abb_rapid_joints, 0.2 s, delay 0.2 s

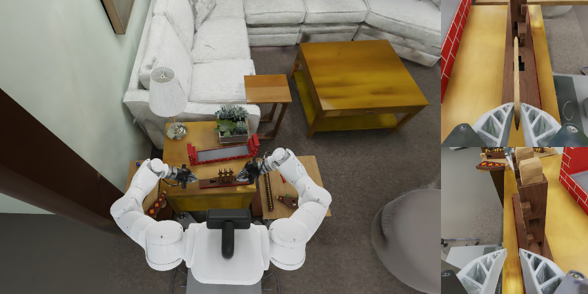R joints -40 -51 19 -57 33 -3 69, 415 -89 120, -11 77 -63, 98 -2 -20, 22. L joints 51 -41 -26 -59 -24 -12 -60, 427 173 73, 6 -70 -71, -100 -9 -1, 5. Camera -98 8 1389, 50 1 -87, 0 -100 -1
T_ROB_R: MoveAbsJ [-40.1,-51.1,18.7,-57.1,33.2,-2.8,69.0], vmax, fine, tool0;
T_ROB_R: g_MoveTo 21.9;
T_ROB_L: MoveAbsJ [51.0,-41.0,-26.2,-58.8,-24.2,-12.0,-60.3], vmax, fine, tool0;
T_ROB_L: g_MoveTo 4.9;

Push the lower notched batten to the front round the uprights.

T_ROB_R: MoveAbsJ [-39.2,-53.1,17.3,-56.0,28.3,-7.2,65.8], vmax, fine, tool0;
T_ROB_R: g_MoveTo 21.7;
T_ROB_L: MoveAbsJ [50.9,-41.3,-26.1,-59.2,-24.0,-11.5,-60.0], vmax, fine, tool0;
T_ROB_L: g_MoveTo 0.0;
